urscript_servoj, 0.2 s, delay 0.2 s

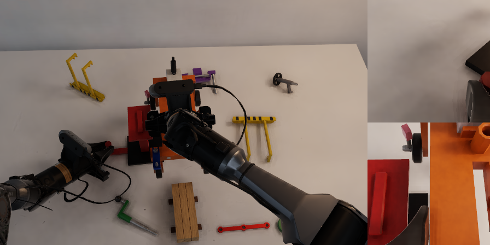R joints 49 116 -108 -31 56 54, 431 25 178, 64 5 -77, 7 -100 0, 83. L joints 7 115 -45 61 -53 -22, 433 215 41, 70 -58 -42, -64 -77 0, 16. Camera 15 26 813, 54 -2 -84, -3 -100 0
servoj([0.8488, 2.0160, -1.8794, -0.5471, 0.9771, 0.9505]) # right
rq_move(43) # right
servoj([0.1202, 2.0157, -0.7908, 1.0646, -0.9307, -0.3763]) # left
rq_move(214) # left

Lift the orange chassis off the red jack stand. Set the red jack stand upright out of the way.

servoj([0.8586, 2.0043, -1.8378, -0.5635, 0.9582, 0.9830]) # right
rq_move(148) # right
servoj([0.2878, 1.9810, -0.7922, 1.2480, -0.9880, -0.4529]) # left
rq_move(255) # left
